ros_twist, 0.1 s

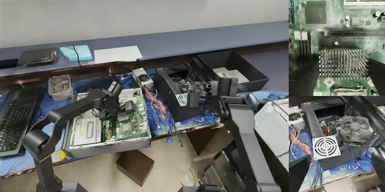R 353 -313 292, 80 -1 -60, 0 -100 1, 86. L 381 67 99, 28 -31 -91, 12 -93 35, 58. Camera -102 -41 786, 68 -1 -74, 2 -100 3

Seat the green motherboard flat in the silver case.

right_twist: {linear: {x: 0.000, y: 0.000, z: 0.000}, angular: {x: 0.00, y: 0.00, z: 0.00}}
right_gripper: {position: 0.086}
left_twist: {linear: {x: -0.009, y: 0.041, z: -0.026}, angular: {x: 0.00, y: 0.00, z: 0.00}}
left_gripper: {position: 0.018}
